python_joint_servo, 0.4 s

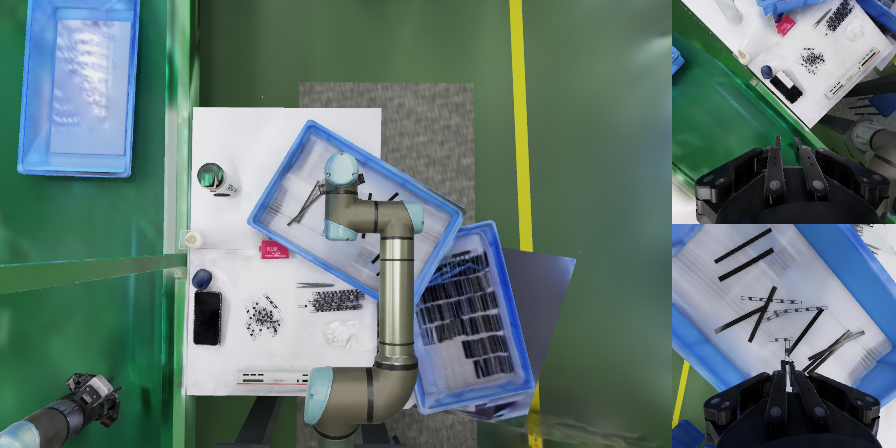R joints 89 -30 32 -92 -91 -16, 862 -89 108, -1 -1 -100, -28 96 0, 7. L joints 104 -101 98 -88 -90 240, 369 440 349, 0 1 -100, -72 -70 0, 23. Camera 707 -73 1323, 4 0 -100, 0 -100 0
right.servo_j([1.557, -0.521, 0.550, -1.607, -1.585, -0.280])
right.gripper.move(0.007)
left.servo_j([1.808, -1.757, 1.705, -1.527, -1.562, 4.192])
left.gripper.move(0.023)

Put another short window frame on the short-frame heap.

right.servo_j([1.574, -0.614, 0.672, -1.636, -1.585, -0.263])
right.gripper.move(0.006)
